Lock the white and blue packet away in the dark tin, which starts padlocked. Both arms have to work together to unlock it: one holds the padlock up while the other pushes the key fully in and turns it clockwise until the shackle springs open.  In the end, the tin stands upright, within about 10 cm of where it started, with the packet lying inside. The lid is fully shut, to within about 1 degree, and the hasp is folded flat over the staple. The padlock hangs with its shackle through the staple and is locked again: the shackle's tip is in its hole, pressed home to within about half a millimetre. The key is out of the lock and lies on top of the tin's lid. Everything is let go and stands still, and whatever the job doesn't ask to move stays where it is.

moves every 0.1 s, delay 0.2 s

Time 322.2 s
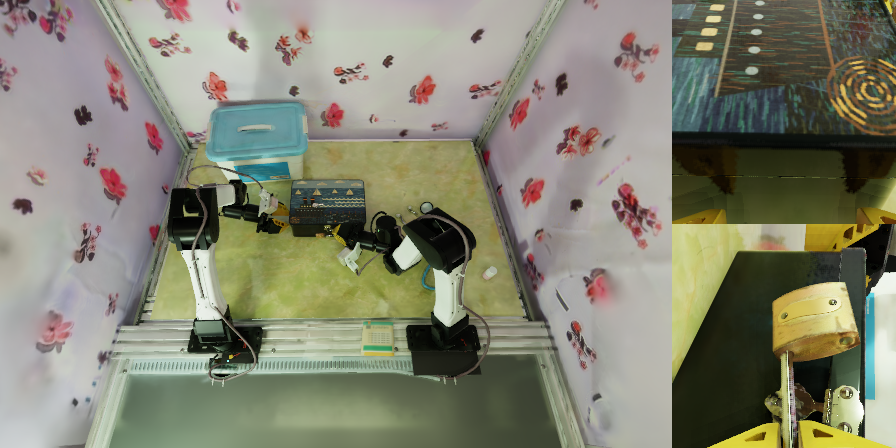C560 R493721371410523536479403509003 L461720384593536501502496400041

R460492472501483503497 L549492463489512490500
R459493471501483503497 L551492462489513490500
R459493471492485506497 L550492463489513490500
R459493471483486508497 L550492463489513490500
R459493471491485506497 L550492463489512490500
R459493471501483503497 L550492462489513490500
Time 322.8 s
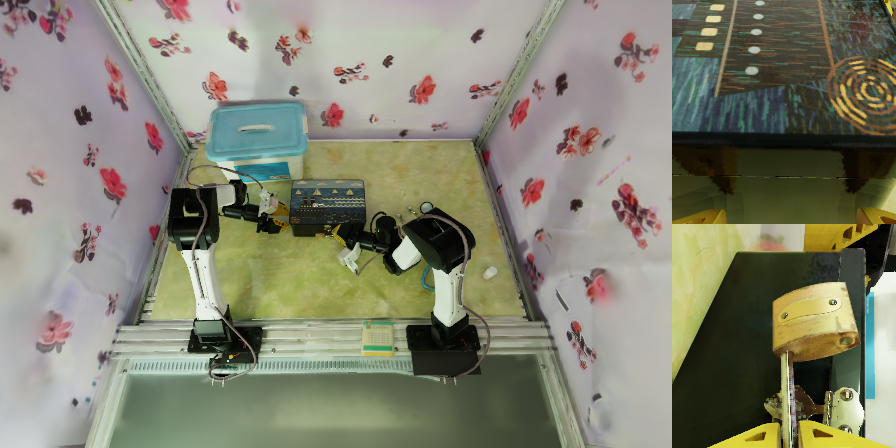C560 R492721371410523536480403511003 L461720384593536501502496400041

R459493471513480499497 L550492462489513490500
R459493471522478496497 L550492462489513490500
R459493471525478495497 L550491462489513490500
R459492471524478495497 L550491462489513490500
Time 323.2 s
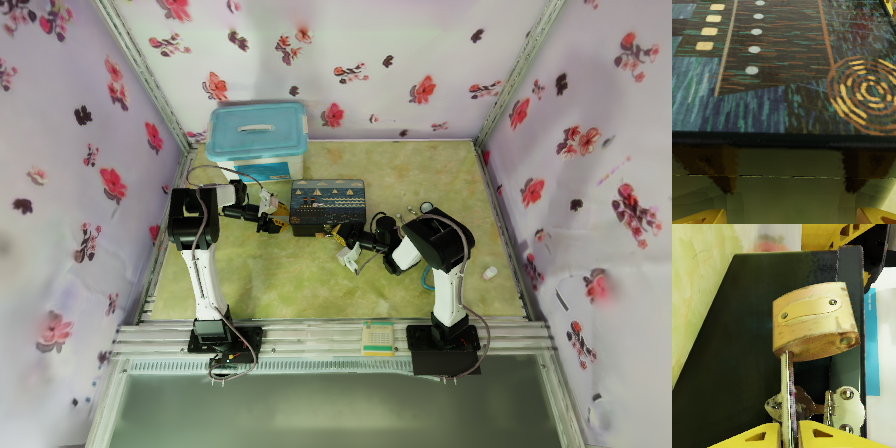C560 R492721371410522536480403511003 L461720384593536501502496400041

R460492471510481500497 L550492462489513490500
R460492471498483503497 L550492462489513490500
R460492471486485507497 L549491462489512490500
R460492471477487510497 L549492462489512490500
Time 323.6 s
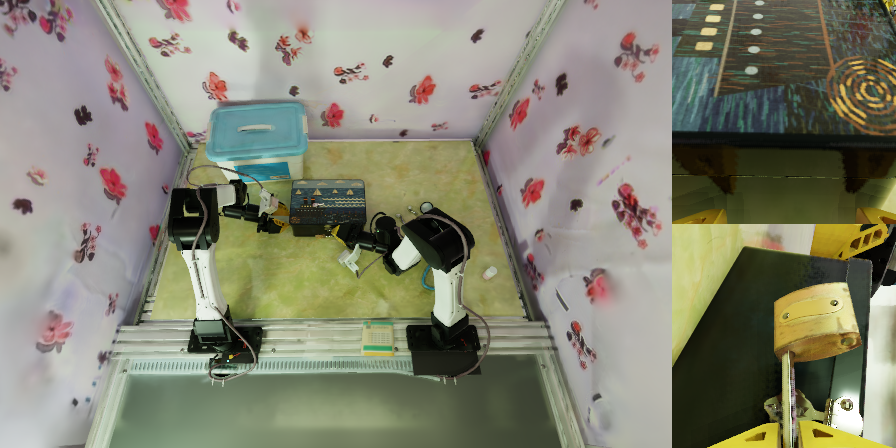C560 R492721371410523537475403497003 L461720384593536500502496400041

R460492471475488510497 L549492462489512490500
R460492471476487510497 L549492462489513490500
R460492471489485506497 L549491462489513490500
R460492471502482502497 L549491462489513490500
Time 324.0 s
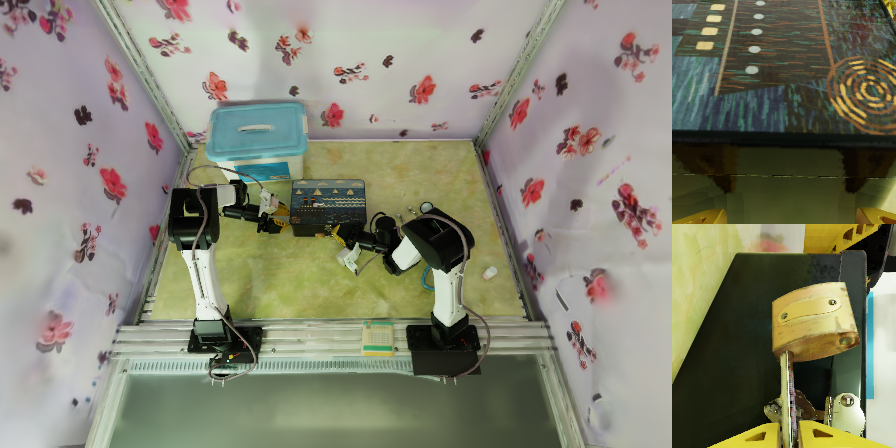C560 R492721371410522537480403511003 L461720384593536501502496400040

R460492471514480498497 L549491462489513490500
R460492471523478496497 L549491462489513490500
R460492471524478495497 L548491462489513490500
R460492471523478496497 L548491462489513490500
